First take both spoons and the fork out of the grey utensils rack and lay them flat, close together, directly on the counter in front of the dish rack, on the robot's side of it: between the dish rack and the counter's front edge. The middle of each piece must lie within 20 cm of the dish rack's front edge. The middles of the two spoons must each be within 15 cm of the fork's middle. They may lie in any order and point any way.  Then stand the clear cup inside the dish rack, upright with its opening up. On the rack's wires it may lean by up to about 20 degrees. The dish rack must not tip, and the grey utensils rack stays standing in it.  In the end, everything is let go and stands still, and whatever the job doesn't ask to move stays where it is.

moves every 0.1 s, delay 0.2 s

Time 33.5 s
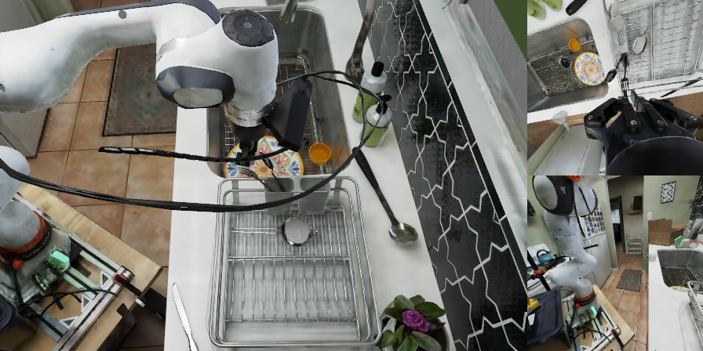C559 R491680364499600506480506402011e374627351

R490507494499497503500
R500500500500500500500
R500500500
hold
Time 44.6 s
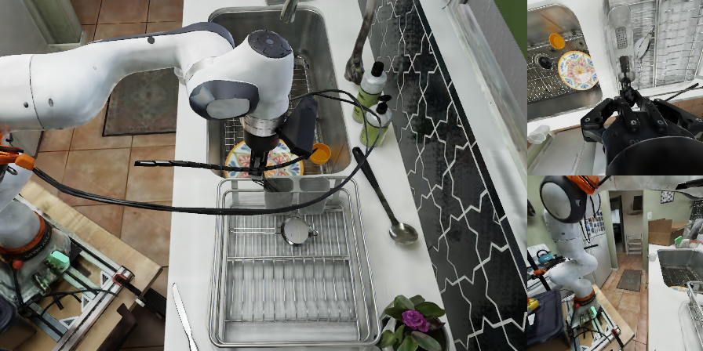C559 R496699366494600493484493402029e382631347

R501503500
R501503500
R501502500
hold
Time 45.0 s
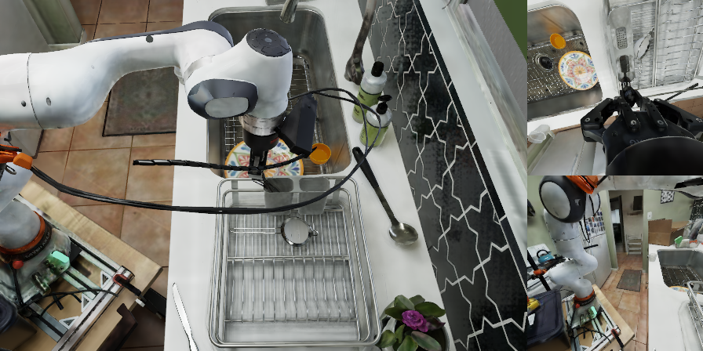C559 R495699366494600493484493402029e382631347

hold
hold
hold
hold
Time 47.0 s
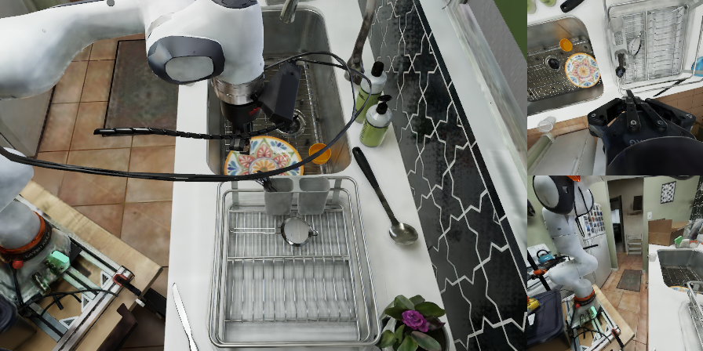C559 R489681367502600492483492402000e371626352

R505508501500497502540
R509515501499495504540
R511521502499494505540
R511518500498495504539
R512516500498495504530
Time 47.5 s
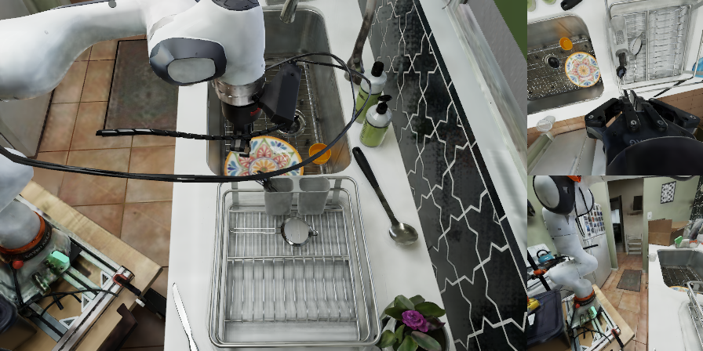C559 R489682368501600492485492401016e371626352

R512512500498495504521
R511510501498496503513
R510510501498496504500
R508509501498496504500e521511488
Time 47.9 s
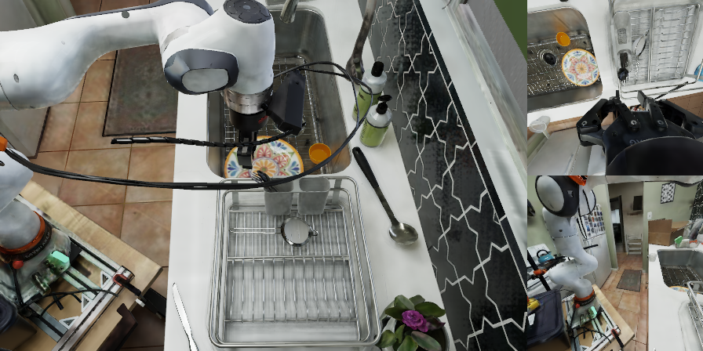C559 R491687368498600492489491401048e375628350

R507509500498496504500e522512487
R507509500499496504500
R507507498499498504500
R506504497499499503500
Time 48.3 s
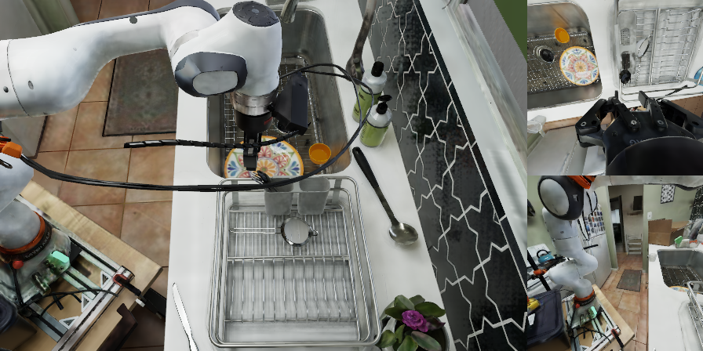C559 R493690369496599490493490401050e379629348

R504502497
R503500498
R502499497
R501499497
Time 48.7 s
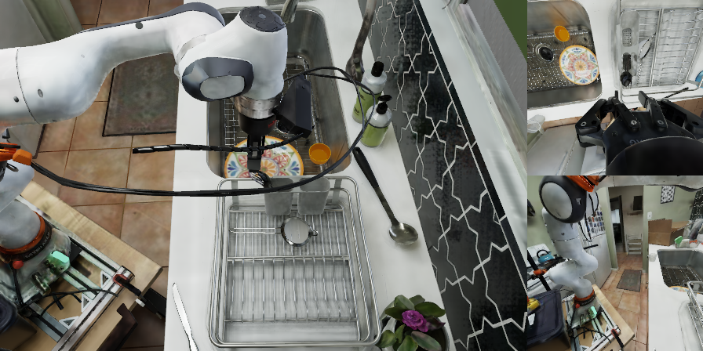C559 R494692369495599491495491401050e381631347

R502500498
R502501500
R502501501
R501501502
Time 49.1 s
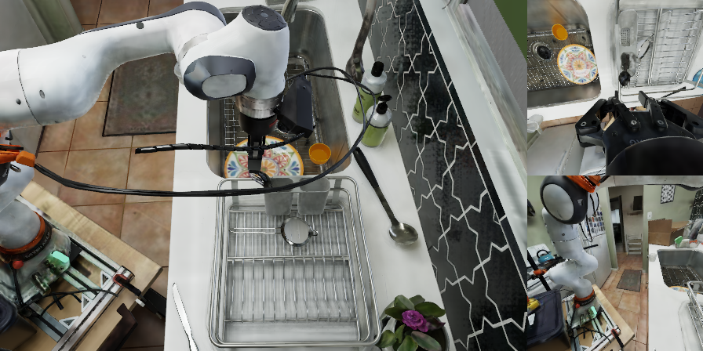C559 R494692368494599490495489401050e382631346

R500500502
hold
hold
hold
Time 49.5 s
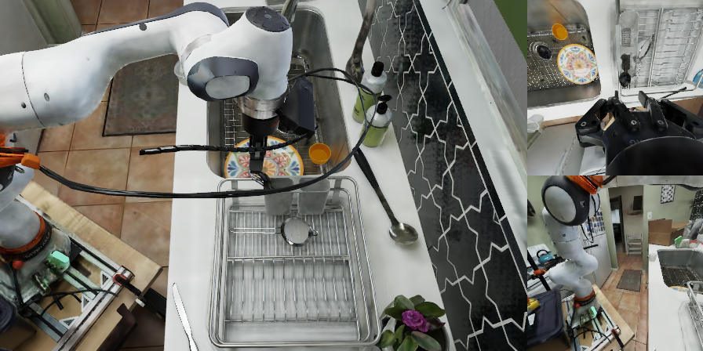C559 R494692368493599490496490401050e383632346

hold
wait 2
R503506499496497501500
R506513499492493503500
R510519500489489504500
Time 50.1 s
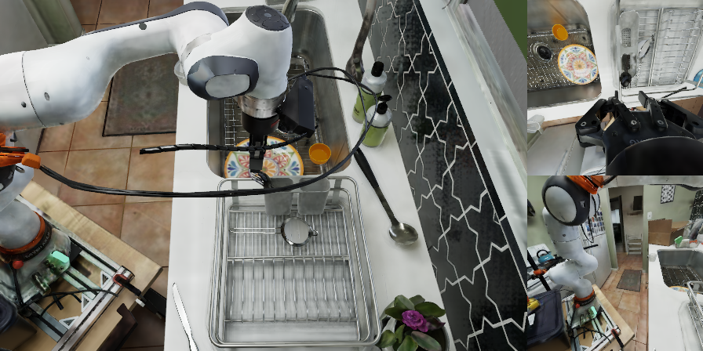C559 R494692368493599489495489401050e384632346

R513523503489487505500
R514524502491487505500e530522498
R514523500493488505500e528522496
R512516499497491504500
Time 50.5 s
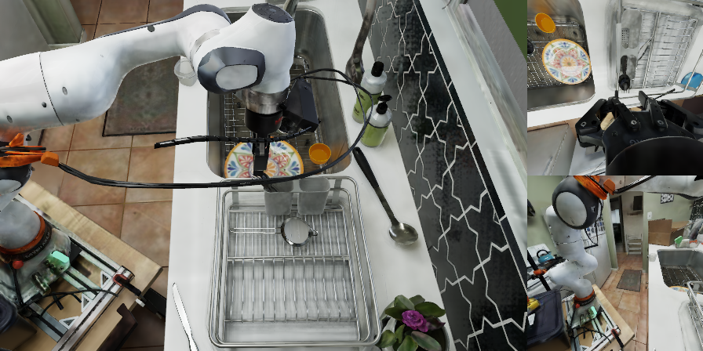C559 R496696368492597476503476403050e388635347

R510514499500494503500
R508512499501495503500
R506511500501495502500
R505508501502496502500e510510490
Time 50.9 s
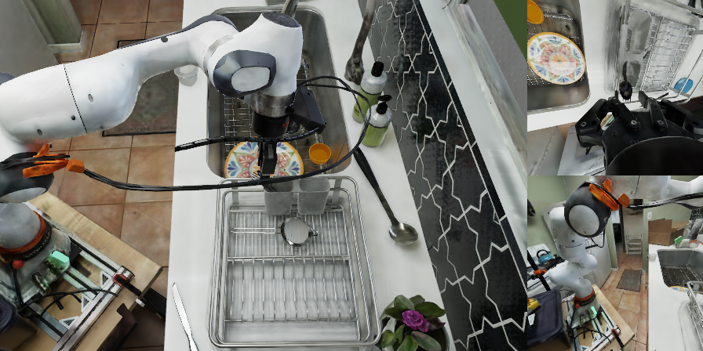C559 R499702367491595470509471405050e393639346

R504507502502496501500e509509488
R504508501502496501500
R504510500503498501500
R504511499
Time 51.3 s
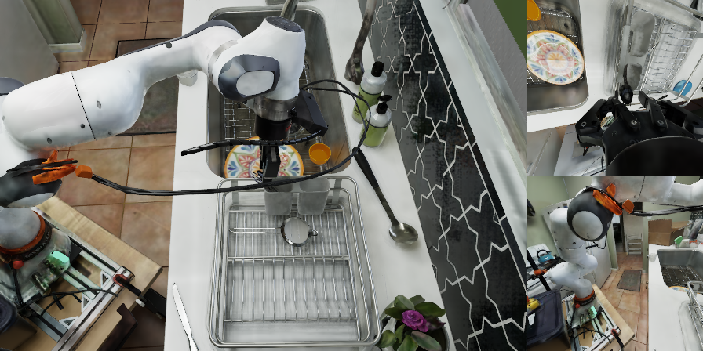C559 R500704367491594469512470405050e395641345

R503509501
R502506502e506507489
R502503503e505506490
R501502503
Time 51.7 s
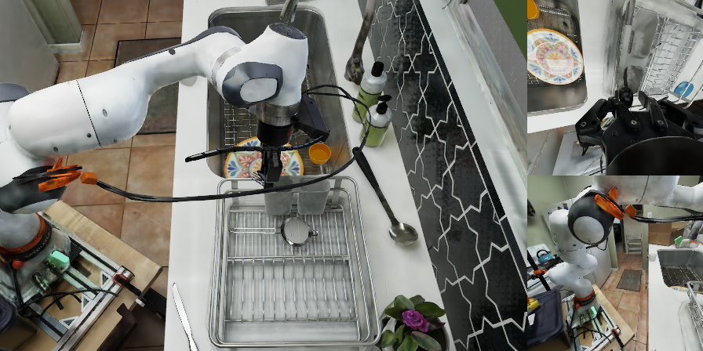C559 R501707366490595469513470405050e397642343

R501502503
R500501503
R500501502
hold
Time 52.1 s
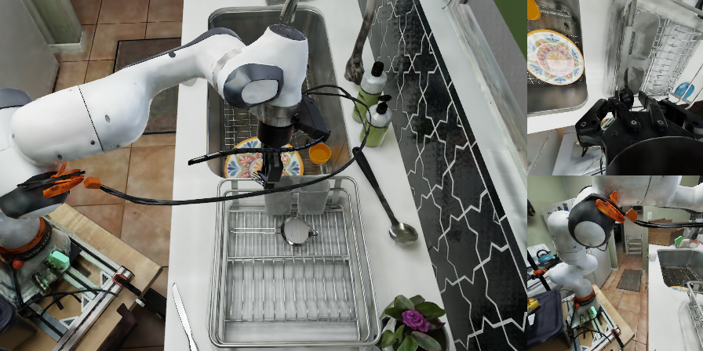C559 R501707366490595470513471405050e397643342

hold
hold
hold
hold
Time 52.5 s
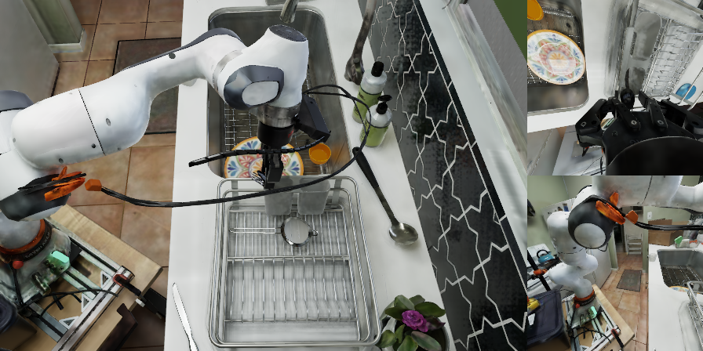C559 R501707366490595471514473405050e398644341

R499501501499500500494
R498502501499500500494
R499502501499500500491
R499502501500500500495
R499502501500500500495
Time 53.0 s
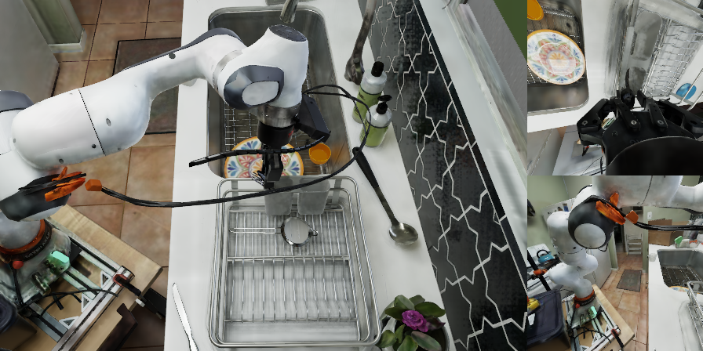C559 R501707366490595471514472405044e398644341

R499502501
R499502501
R499502501
R499502501
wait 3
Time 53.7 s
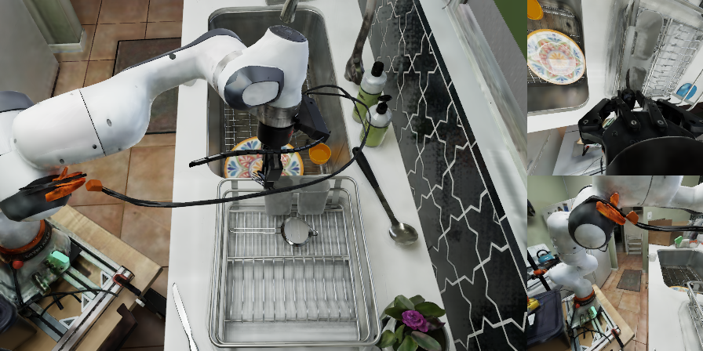C559 R501708367490595471514472405039e398644341

hold
hold
hold
hold
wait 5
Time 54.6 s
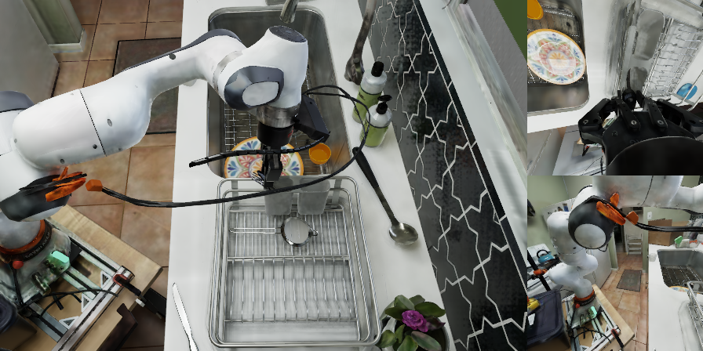C559 R501708367490595471514472405039e398644341

R499499499499500500461
R499499499499500500461
R499499499499500500464
R499499499499500500469
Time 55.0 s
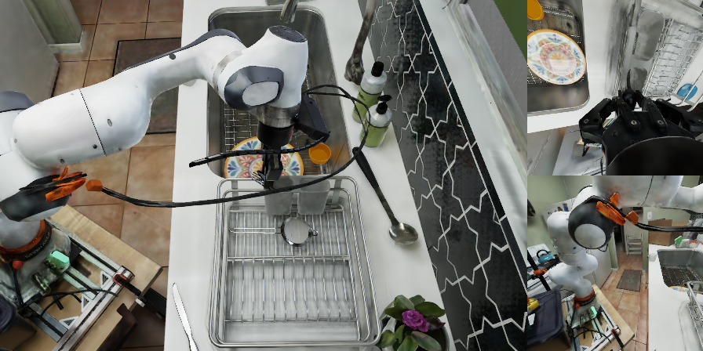C559 R501708367490595471514473405034e398644341

R499499499499500500469
R499499499499500500469
hold
hold
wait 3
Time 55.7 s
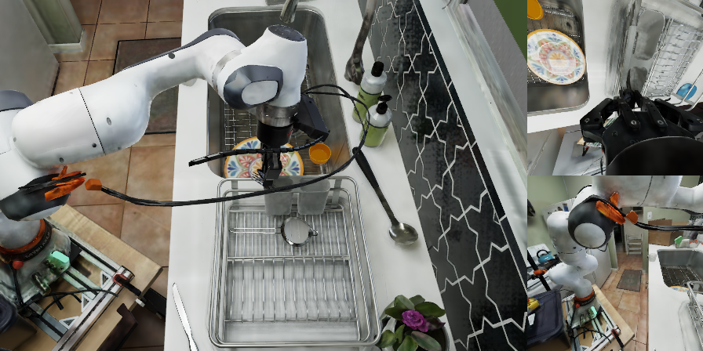C559 R501708367490595471514472405031e397643341

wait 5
R498493500
R495486501500499499490
R491476501
R487468501
R482462502502499499490e485488494
R479458502e484488492
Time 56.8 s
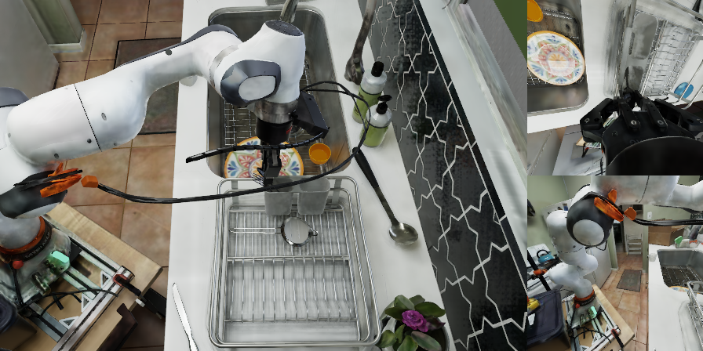C559 R500705367492595469513470405031e396642341

R479457501503498500490
R480457500
R480458501502498500490
R480457502502498500490
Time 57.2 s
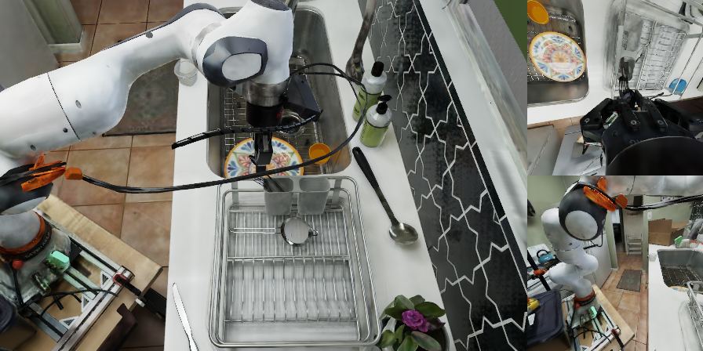C559 R496693367495595469512470405031e391638341

R484467501503498501490e491495494
R489479499503498501490e497499492
R494490499503497502490
R499496497503498502490
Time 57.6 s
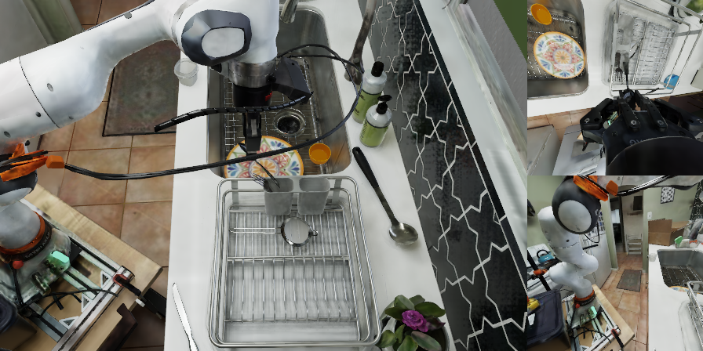C559 R491682368497595469511469406031e387635342

R500499497503498502490
R500499497503498502490
R501499497503498502490
R502499498
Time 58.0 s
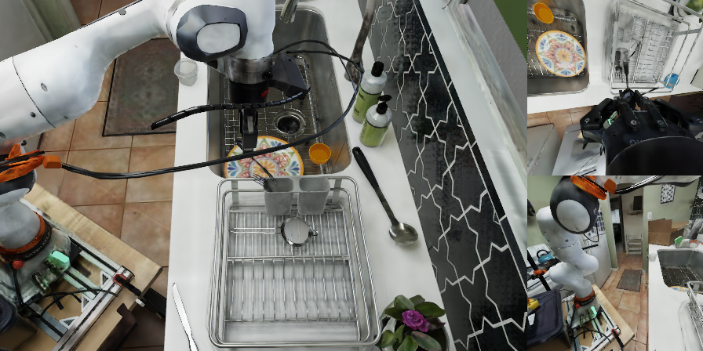C559 R490681368496595469512470405031e386634341

R502498500
R502498502
R501498502
R500498502
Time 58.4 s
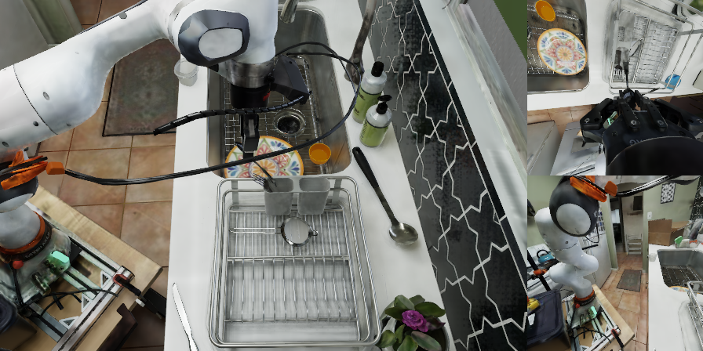C559 R490681367495596471514472405031e387635339

R500499501
hold
hold
hold
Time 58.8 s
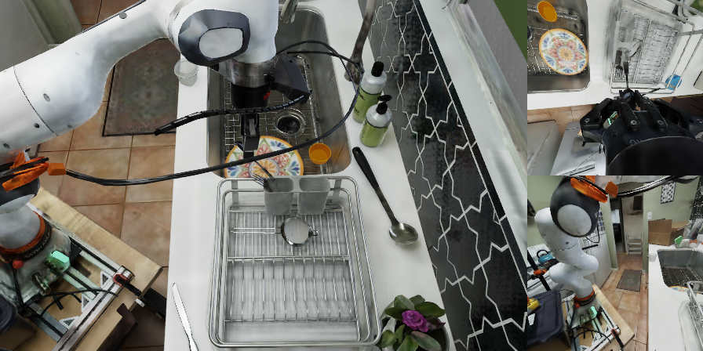C559 R490680368495596472514473405031e387635339

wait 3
R491501493498507494490
R482503487497513488490
R472504482496518483490
R463507479494521481490e422464497
R459513477492523481490e426472491
R459521478491525481490
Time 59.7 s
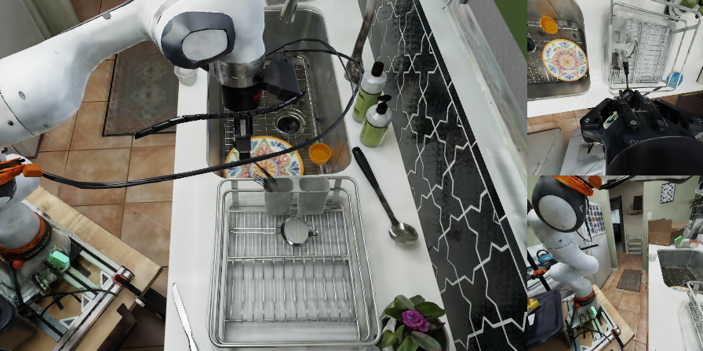C559 R488678365503596473503473404031e379631336

R462525479492525480490
R466524479494523479490e462506452
R468522482497521479490e470514443
R468520484500520478490
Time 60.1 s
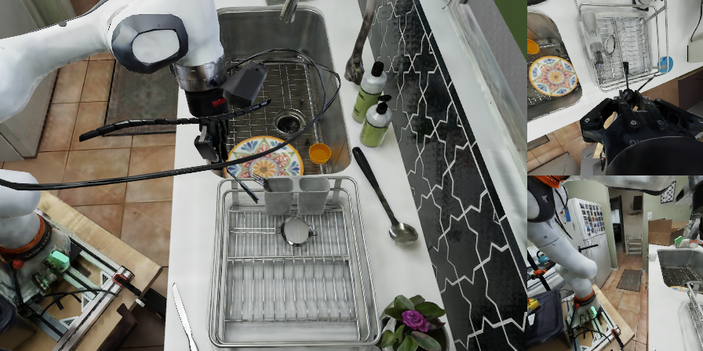C559 R476678358511592461475465410031e362626331

R464520482501520478490
R461519480500521478490e473525441
R460521477499521478490e475528444
R461524478499521478490
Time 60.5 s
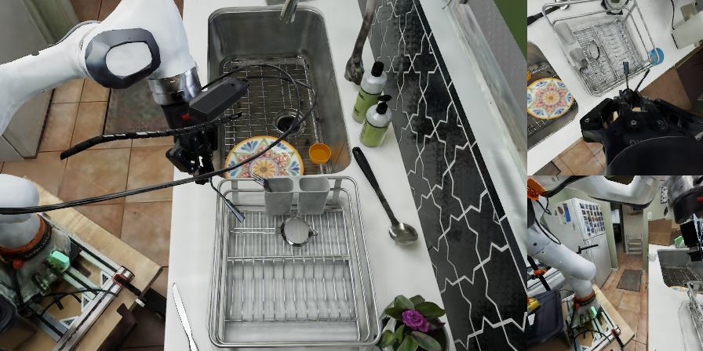C559 R468682351520586454451468419031e354629318

R462528476499519478490
R462530473498519479490e476531455
R469526478498515483490e486530460
R473529480499513484490
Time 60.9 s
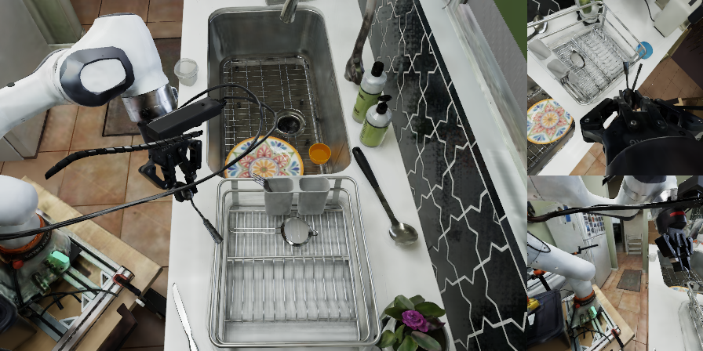C559 R458687343526580446430477432031e349635306

R476532480500512485490
R476535478499512485490e490534465
R478540475499512486490e492536466
R481545476499510487490
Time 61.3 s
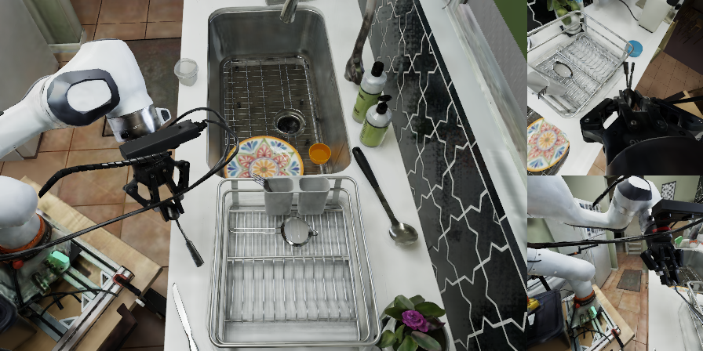C559 R452694336528574440419485444031e346643297

R484547480501509488490
R488548483501507490490e500537471
R492549484500506491490e505538473
R496551487501505492490
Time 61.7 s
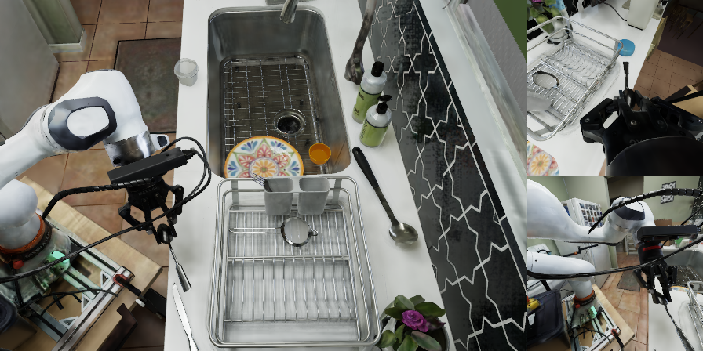C559 R448705327529570435412493453031e344651289

R500553493502503494490
R503552495502501495490e513535480
R505548497502500496490e514532483
R505540501502500497490
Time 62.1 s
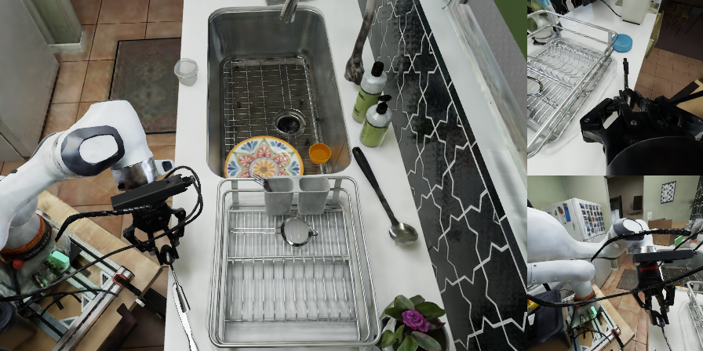C559 R448719321529568432409496458031e346658284

R505541507505500498490
R500500500500500500490
R500500500
R499489503
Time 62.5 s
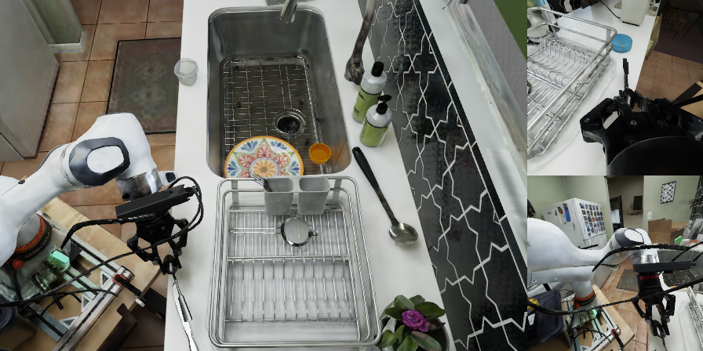C559 R448724318529565430409495459031e347660283

R498491504
R497494505
R496497505
R495499505
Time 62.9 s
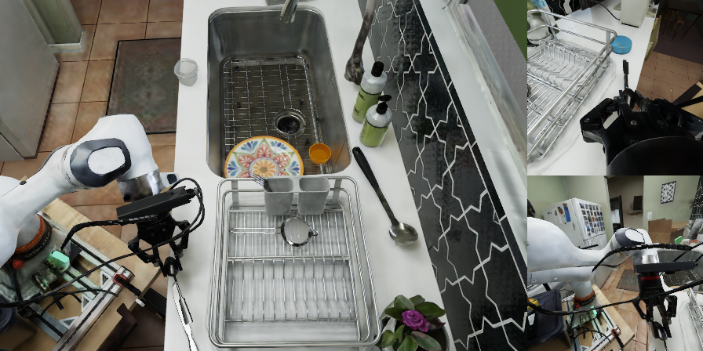C559 R449722317529564429409496459031e347659283

R495499505
R496507508502499500490
R496516509503499500490
R497524510504499500490e510521489
R498532511505499499490e513527486
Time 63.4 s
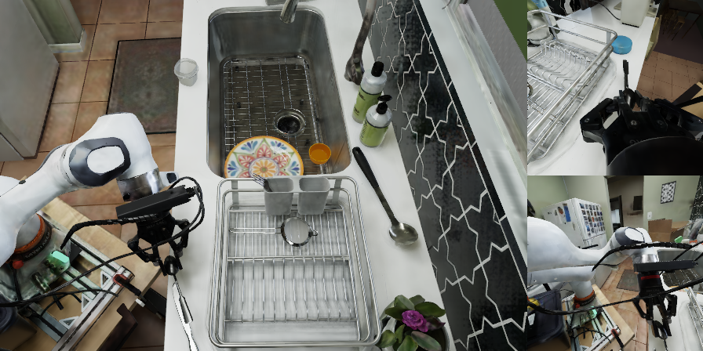C559 R449722317529565429409496459031e347660283

R500537512506499498490
R503539513507500498490
R500500500500500500490
R500500500
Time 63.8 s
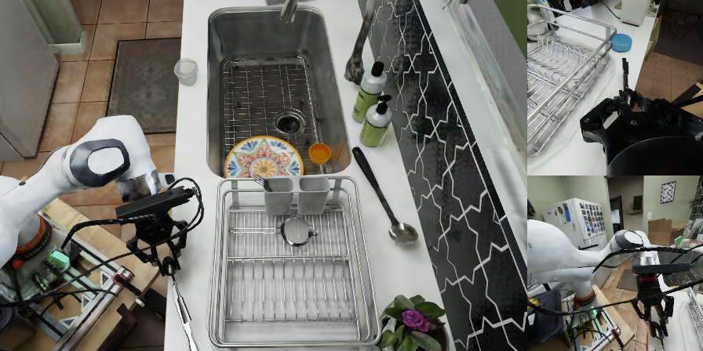C559 R447725318529564429409494458031e347660283

R500490498
R500493499
R499495500
R499498500
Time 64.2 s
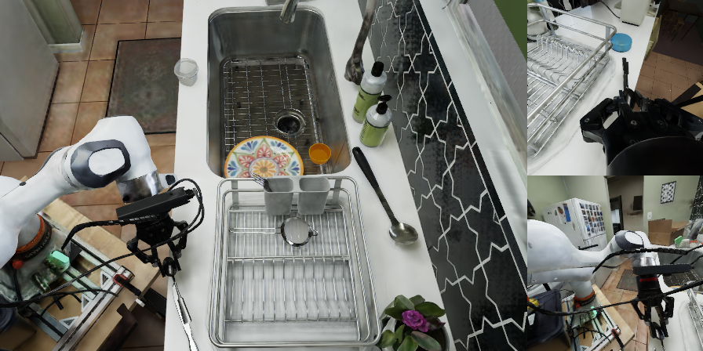C559 R448724317529564429409494458031e347660283

R498499500
hold
R496501499500501502490e500495503
R492503497498504507490e506485510
R485505493494508513490e516470523
